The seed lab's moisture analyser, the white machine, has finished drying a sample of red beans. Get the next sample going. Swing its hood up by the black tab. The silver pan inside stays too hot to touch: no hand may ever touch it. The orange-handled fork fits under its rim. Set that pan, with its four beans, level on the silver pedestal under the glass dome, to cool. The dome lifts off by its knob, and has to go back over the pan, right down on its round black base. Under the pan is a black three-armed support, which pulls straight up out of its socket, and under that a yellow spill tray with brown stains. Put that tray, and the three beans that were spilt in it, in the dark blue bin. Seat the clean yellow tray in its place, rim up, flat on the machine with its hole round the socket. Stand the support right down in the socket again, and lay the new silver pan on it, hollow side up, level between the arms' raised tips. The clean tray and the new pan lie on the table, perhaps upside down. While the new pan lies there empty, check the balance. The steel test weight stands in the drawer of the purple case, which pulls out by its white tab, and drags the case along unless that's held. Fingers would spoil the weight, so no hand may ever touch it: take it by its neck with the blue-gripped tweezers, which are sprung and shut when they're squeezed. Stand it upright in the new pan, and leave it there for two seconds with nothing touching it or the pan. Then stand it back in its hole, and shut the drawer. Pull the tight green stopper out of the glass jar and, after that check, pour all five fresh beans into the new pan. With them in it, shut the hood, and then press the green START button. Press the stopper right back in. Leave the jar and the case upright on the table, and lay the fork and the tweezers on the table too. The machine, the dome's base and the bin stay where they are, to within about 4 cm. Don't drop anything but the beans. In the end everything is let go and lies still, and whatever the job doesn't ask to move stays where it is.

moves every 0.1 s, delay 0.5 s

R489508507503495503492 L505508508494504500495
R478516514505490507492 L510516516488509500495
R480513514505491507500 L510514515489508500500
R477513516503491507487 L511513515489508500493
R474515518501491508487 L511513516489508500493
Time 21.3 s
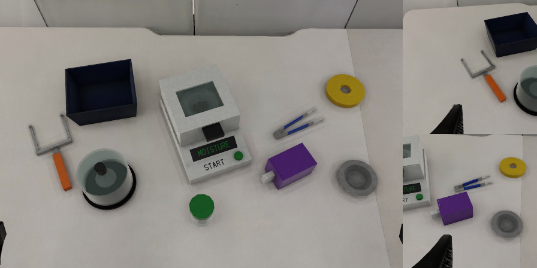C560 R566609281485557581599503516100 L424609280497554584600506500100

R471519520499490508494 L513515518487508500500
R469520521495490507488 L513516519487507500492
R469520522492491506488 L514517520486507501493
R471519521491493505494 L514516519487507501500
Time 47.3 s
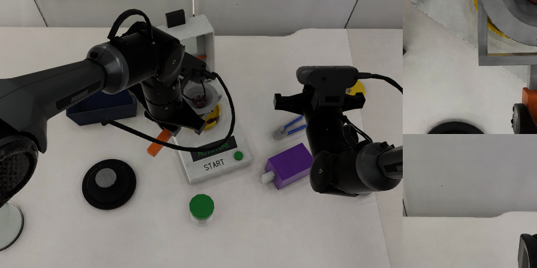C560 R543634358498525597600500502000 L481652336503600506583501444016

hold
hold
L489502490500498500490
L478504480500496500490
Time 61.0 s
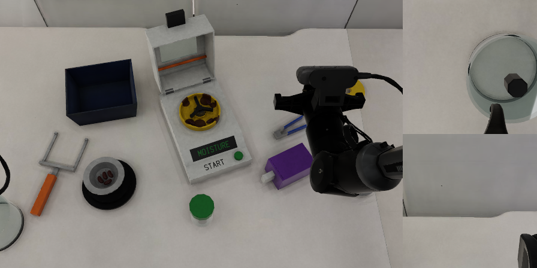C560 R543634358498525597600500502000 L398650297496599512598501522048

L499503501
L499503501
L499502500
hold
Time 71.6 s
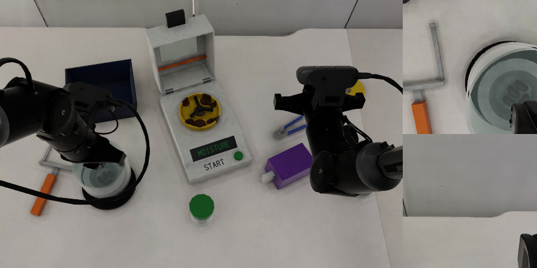C560 R543634358498525597600500502000 L449655321505599514594501466018

L499507494
L499507494
L499507494
L499506495
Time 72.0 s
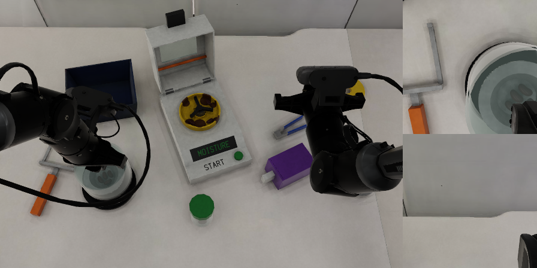C560 R543634358498525597600500502000 L449657321505599515594501466018

L500506497
L500506499
L500507500
L500507500
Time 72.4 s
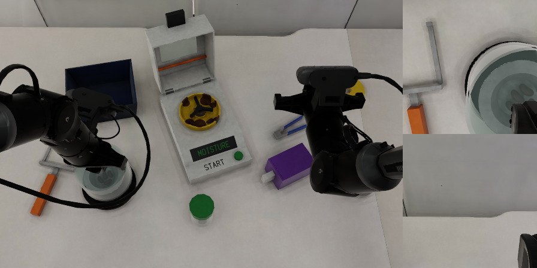C560 R543634358498525597600500502000 L449658321505599514594501466018

L500505500
L500503500
hold
hold
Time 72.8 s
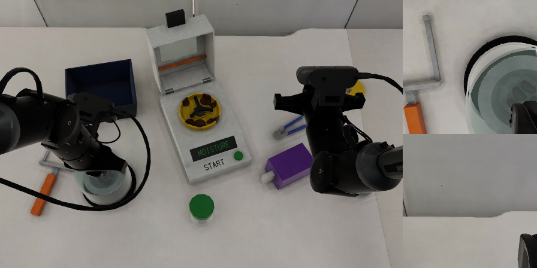C560 R543634358498525597600500502000 L448660320504599513594501466018

hold
hold
hold
R511510505496500500517 L500497500500500500531
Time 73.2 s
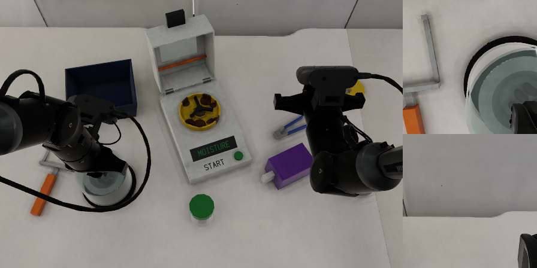C560 R543634358498525597600500502000 L448661320504599513594501466018

R522519509492501500517 L500493500500500500531
R519518508492501500510 L500493499499500500519
R520520508491500501521 L500494498
R523521511491500501520 L500494499
R521519511492500501510 L500494499
R523521512491500500521 L500494499
R525523513490500500520 L500494499
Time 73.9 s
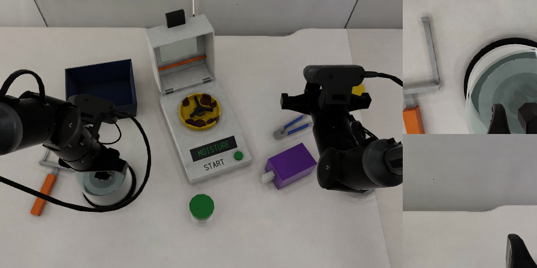C560 R548637359500529596600500501016 L449661320504599513594501466046

R523521511491500500510 L500496500
R524522511490501501521 L500491500
R526523512490501501520 L500485500
R523520511491501500510 L500485499
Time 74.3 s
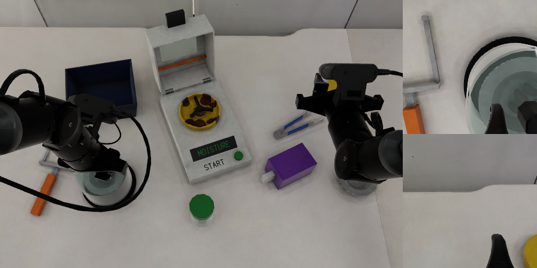C560 R555644361500539592600500499042 L448661320504599513594501466047

R521519510491500500519 L499486499
R519518510492500500518 L499489499
R518515509493500500508 L499491500
R515514508495500500507 L499495500
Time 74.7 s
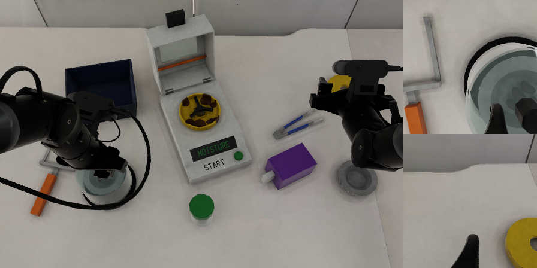C560 R565653365502550586600501498075 L449657320504599513594501466047

R511512508496500500506 L499498500
R509510508497500500500
R507508507
R505504505498500500500
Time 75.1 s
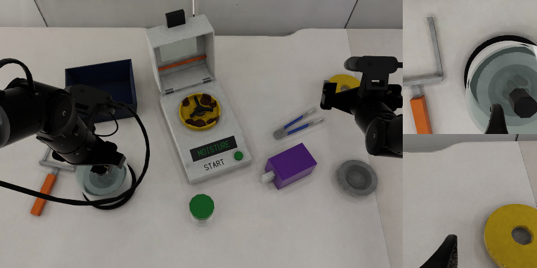C560 R572659367502558582600501497093 L449654320504599513594500466047

R503504505
R502504506
R501505507
R501506507
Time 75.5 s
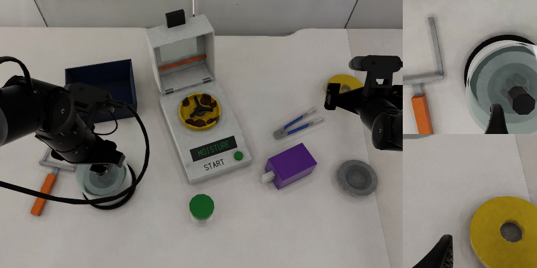C560 R576664369503562579600501496099 L449653320504599512594500466047

R501504506
R501501505
R501498504
R501497504
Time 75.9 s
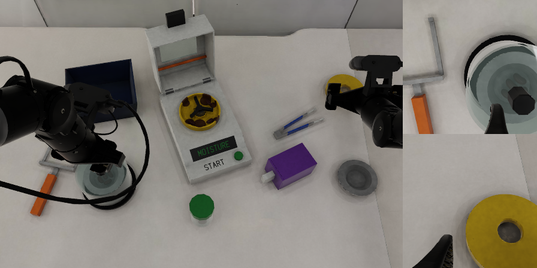C560 R576665370503563578600501496099 L449653320504599512594500466047

R501497503
R501497503
R501498503
R501499502
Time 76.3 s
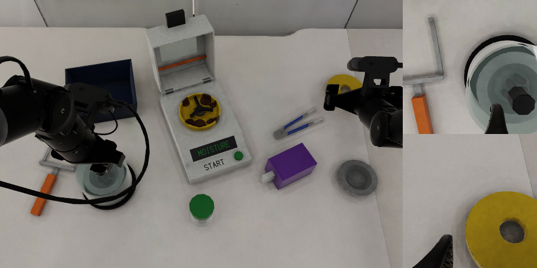C560 R576667371502563577600501496099 L449653320504599512594500466047

hold
hold
hold
R500508506 L503491498508499497500
R500516512 L507481496515499494500
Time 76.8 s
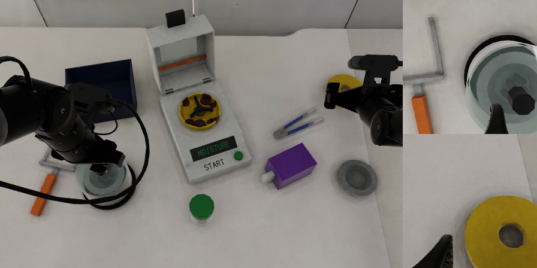C560 R577666372502563578600501496099 L449653320504599512594500466047

R500519514 L508476494520498491500
R501517514501500500500 L510476493521498490500
R501514513 L511476493521498489500
R501512512 L512476493521498488500
R500505509 L514476493521500487500
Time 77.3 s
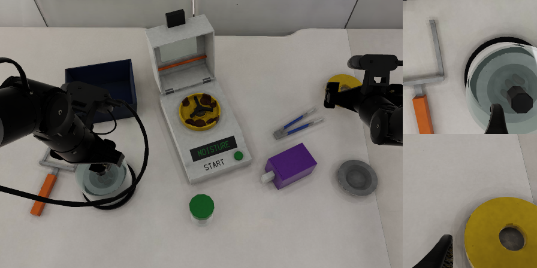C560 R577669374502563578600501496099 L449649319507598519594500465047

R500500505 L515476492521501486500
R500497503 L516476492520502485506
R500497503 L517475491520502484506
R500497502 L519475490519503483511
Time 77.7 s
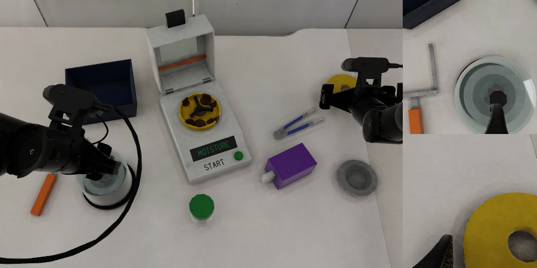C560 R577676377502564577600501496099 L453641317518589542594497467047

R500497502 L520475489518503483509
R500497502502501500495 L520474489517504482512
R500498501501500500495 L520473488516504480508
R500499500501500500490 L521472487514505479511
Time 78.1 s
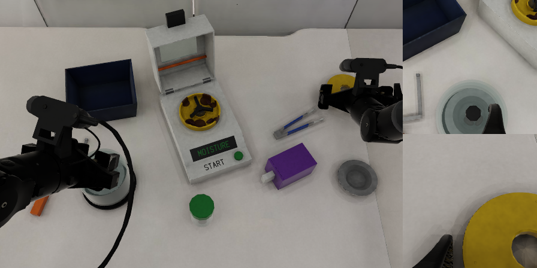C560 R577677378502564577600501496099 L458632314532573560593490463052

R499500500500500500490 L522471486513506479508
R500500500500500500490 L523471485512508479512
R500501499500500500490 L524470484512509479509
R499488499503504505490 L525470482510510478515
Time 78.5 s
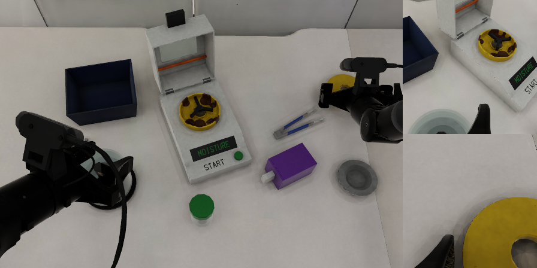C560 R577676379502562578600501496095 L464624310547553571588482455067

R500476499505508510495 L526469481509511478511
R496470496506509513495 L527469480508512478513
R494467494507509513495 L528470479506513478509
R485470486506508515505 L526478479504513482505
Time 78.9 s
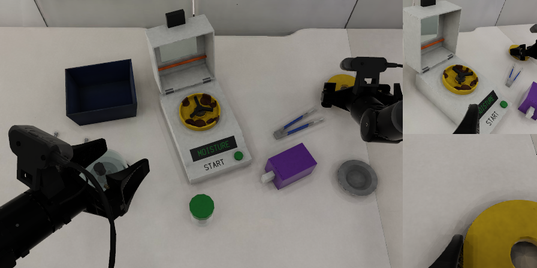C560 R577676379502562578600501496085 L472614306562531572578468447082

R478472478504508517500 L524485480501512486500
R481479482503506513500 L517493485500509491500
R480479481503505514500 L517500488499508493500
R478477478504505515500 L518504490497507494500
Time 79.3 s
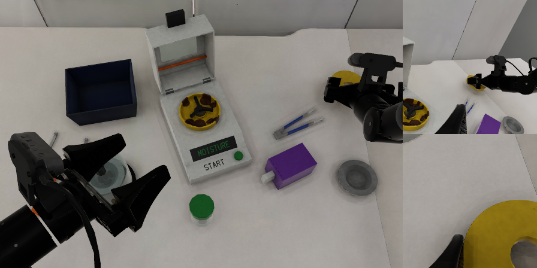C560 R577669378503559581599512488085 L480602300575506566562457434099

R480479480503505514500 L516505491497507496500
R478477480503505515500 L514503497498505496500
R477476477504505517500 L515502502498503495500
R480479480504504515500 L513498502499502495500
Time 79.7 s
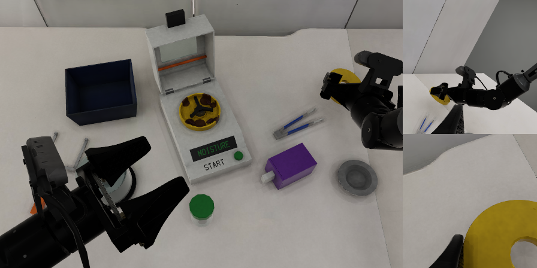C560 R571662371501556583594527481085 L487598296581496559549450428099

R479478479504504516500 L509496501500502496500
R477477476504504517500 L504497500
R480480480503503515500 L503498499
R479479479503503516500 L502499499
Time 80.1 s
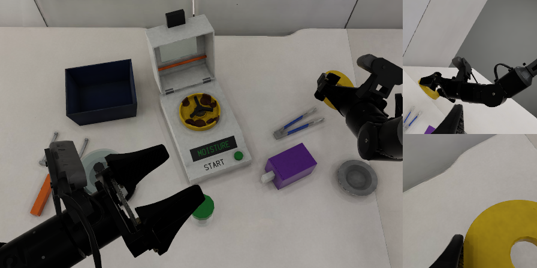C560 R565657365497554584588541477085 L491601295583496555545447428099

R477477476503503517500 L502499499
R481480480503502515500
R481480479503502516500 L501499499
R478478476503501518500
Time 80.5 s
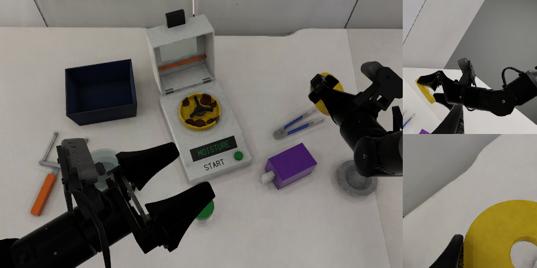C560 R557650358491550586578557474085 L493600295584494554543446428099

R481482480503501515500
R481481479503500516500
R479479477502500518500
R484483481502500514500
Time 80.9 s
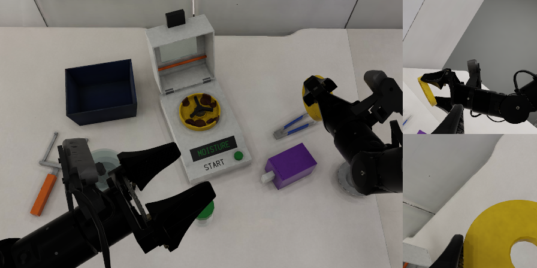C560 R550644351485545588564572474085 L494600295584493553541445428099

R482482480502499516500
R479480477502498519500
R484484482501499515500
R483483481501498516500
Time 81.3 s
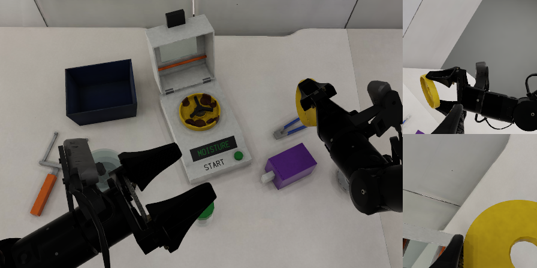C560 R544638345479540589551582475085 L494600295585493553541445427099

R481480478501498518500
R477477474500496521500
R476476473500495523500
R476477473499495523500
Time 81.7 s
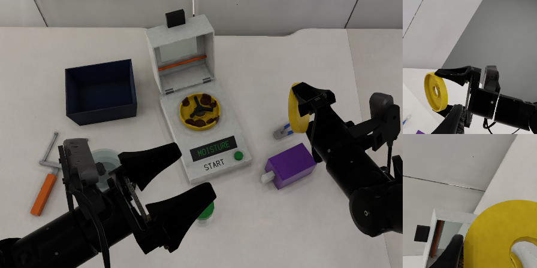C560 R536632337470533590533592478085 L494600295584493553541445427099

R477478473498495523500
R478478473498494523500
R478479474497494523500
R478478474496493523500
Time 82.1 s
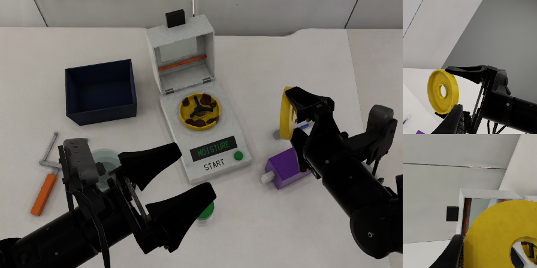C560 R530626331462526589516596479085 L494600295584493553541445427099

R478478474496493522500
R479479474495492522500
R479480475494492521500
R480480475493491521500
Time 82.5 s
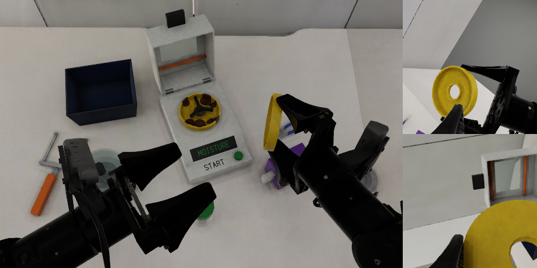C560 R520618321450515585490597476085 L494600295584493553541445427099

R481480476493492520500
R487485484495494515500
R489486487496495513500
R489486487496495512500
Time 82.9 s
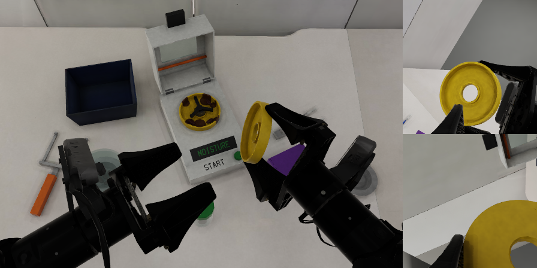C560 R512612313440506580469590469085 L494600295584493553541445427099

R488485486496495511500
R490486489497496510500
R494489493498498507500
R495490495499498506500
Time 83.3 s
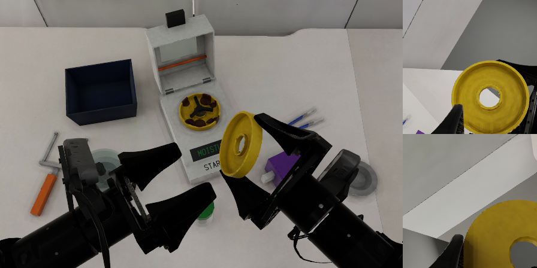C560 R507608308434501575457581461085 L494600295584493553541445427099

R495490495499498506500
R494489494498497507500
R494489493498497507500
R494490493498497506500
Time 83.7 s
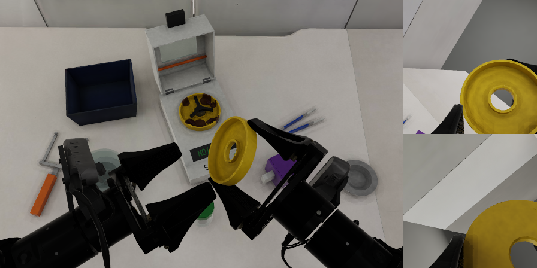C560 R504605304430497572451574455085 L494600295584493553541445427099

R495491494499498505500
R497492497500499504500
R499493499
R499494499
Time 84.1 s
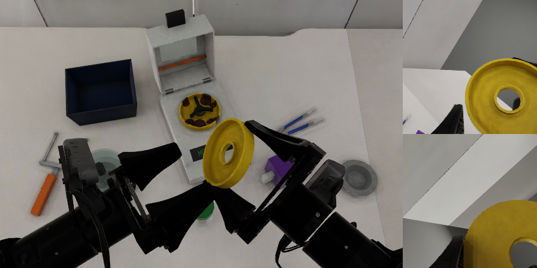C560 R503604302429496571448571452085 L494600295584493553541445427099

R499495499
R499495499
R499496499
R499497500
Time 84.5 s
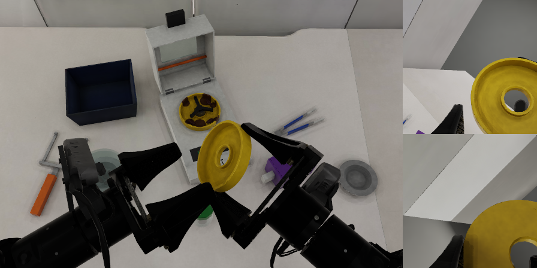C560 R501603301428495569447568450085 L494600295584493553541445427099

R500498500
hold
hold
hold
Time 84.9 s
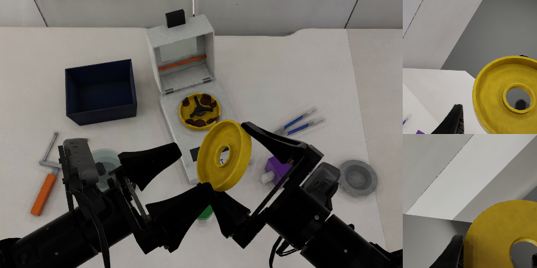C560 R501602301428493569446568450085 L494600295584493553541445427099

hold
L507498504
L512496507499500501500
L511496507
L510499507
L510502506
L510502506
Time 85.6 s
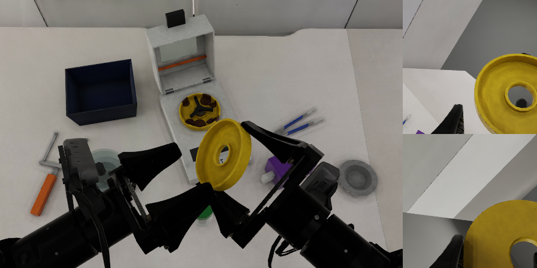C560 R501601301428493569445567450085 L494600295584493553541445427099

L507502504
L506501504
L506501504
L507501504
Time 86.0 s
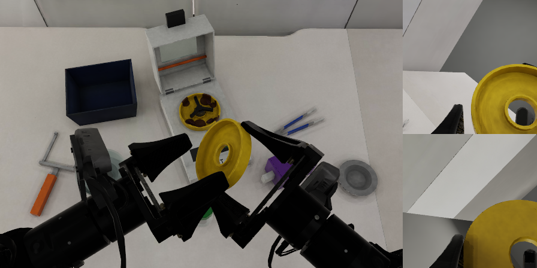C560 R501601301428493569445567450085 L498598298584493553541445427099

L508501504
L506501503
L503501501
hold
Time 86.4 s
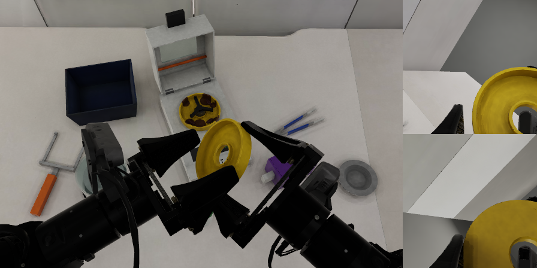C560 R501601301428493569445567450085 L500598299585494553541445427099

hold
hold
hold
hold
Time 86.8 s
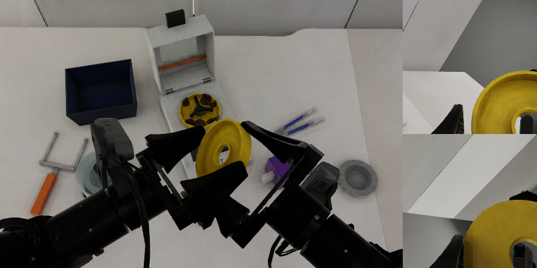C560 R501601301428493569445567450085 L503598300585494553541445427099

hold
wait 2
L500500500500501500495
L500500501500501500495
L500500500500500500490
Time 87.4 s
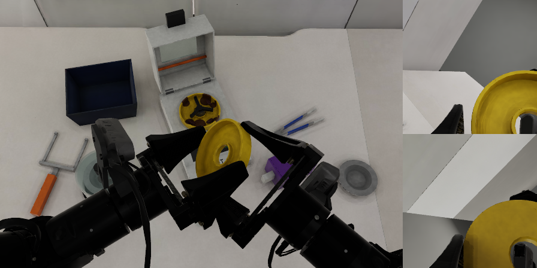C560 R501601301428493569445567450085 L503598300585494553541444428099

L500500500500500500490
L500500500499500500490
L500500500499500500490
L500500500499500500490
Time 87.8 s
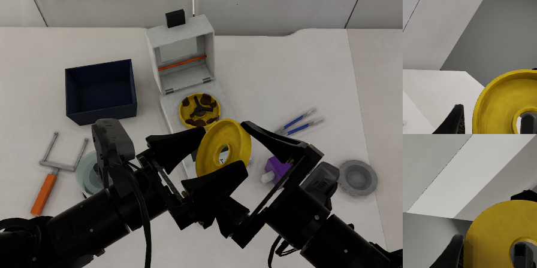C560 R501601301428493569445567450085 L503598300585494553541445428096

L500500501500500500495
L500500500500500500495
L500500500500500500495
L500500500500500500505
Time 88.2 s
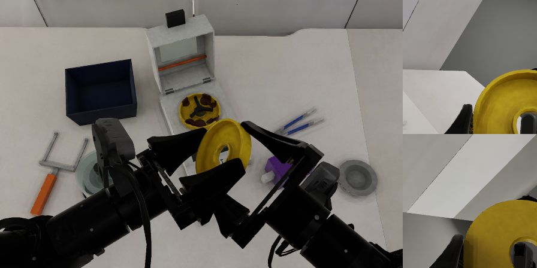C560 R501601301428493569445567450085 L503599300585495553541444428086

hold
hold
R500500500500500500515
R500500500500500500515
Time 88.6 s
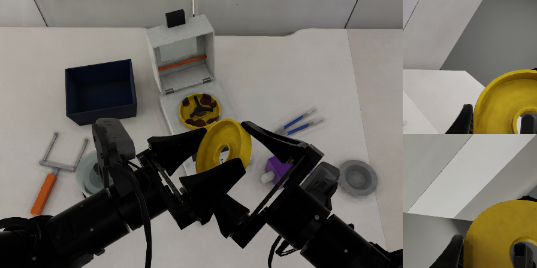C560 R501601301428493569445567450085 L503599300585495553542444428086

R500500500500500499509
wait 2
R499502500
R508503491
R518504483
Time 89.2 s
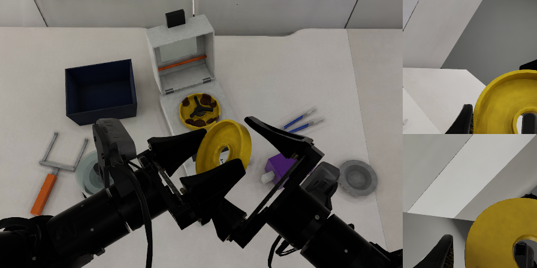C560 R501601301428492569445567450099 L503599300585495553542444428086

R522507482500500498500
R522509486501500497500
R518509497504502492500 L494500496
R515510506506504487500 L488502491501501501500
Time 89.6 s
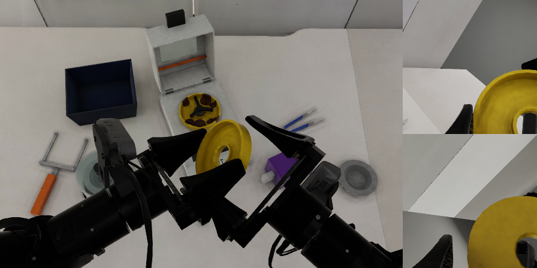C560 R501600300428492569445568451099 L503599300585496553542444428086

R513513512508504482500 L490509485504503505500
R514516515508505478500 L494517480506505509500
R512517515509504477500 L498526477509508514500
R509516514509503476500 L499530474512510516500
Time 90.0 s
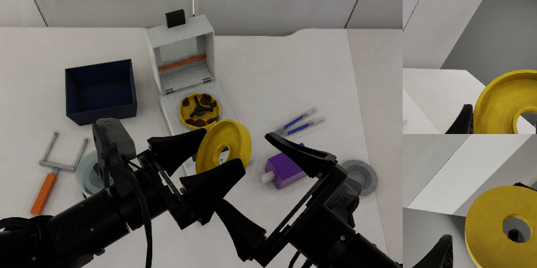C560 R508601295428492568447570452099 L503599300585495553542444428086

R506514515509502476500 L498535475514510519500
R504513515508502476500 L495540478514509520500
R503513515507501475500 L493545483513509521500
R502515516507500475500 L490547485512508521500
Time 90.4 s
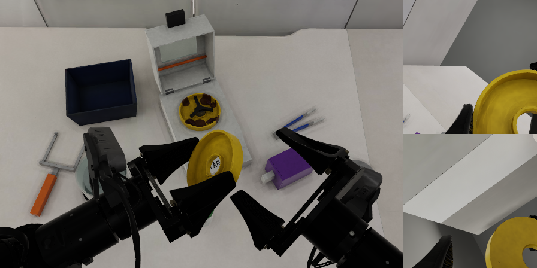C560 R512604299430499572458582460099 L500601297586497551542448425086

R501517517505499475500 L489547487511509521500
R501517516505498475500 L488547488510509521500
R499515510503498481500 L491534490507507515500
R499515510502497482495 L490535490506507515500
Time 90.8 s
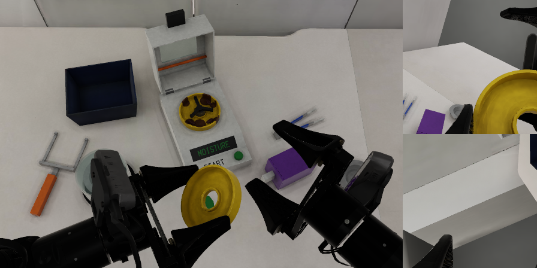C560 R514608304434510574480593470099 L499612290591508541541467415086

R499515512502497481495 L488539491505507516500
R499514511501497484492 L489535492504507514500
R499514510502496483490 L488536491503508515500
R499514511502495482490 L487539491502509515500
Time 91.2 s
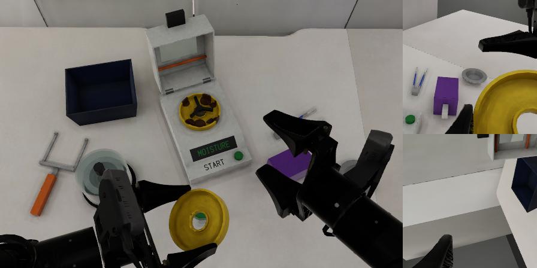C560 R515612309438521575507597478099 L496627286591525534538488408086

R498513511502495483495 L487538491501508515500
R498514510501495483493 L486540492500508514500
R499514511501495483494 L484542493499508514500
R499515511501494483500 L484543494498509514500
